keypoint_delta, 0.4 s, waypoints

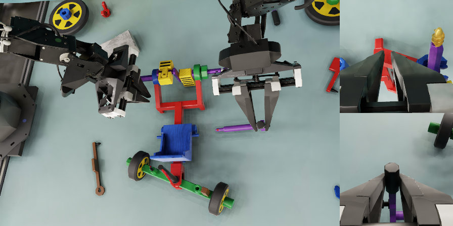R 1 605 214, 0 54 -84, -100 4 2, 13. L -240 650 315, 38 92 -9, 16 3 99, 6. Camera 707, -25 89 37, 96 27 0

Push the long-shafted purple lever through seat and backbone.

R486507511476486491500483491 L500500500499499496501500504
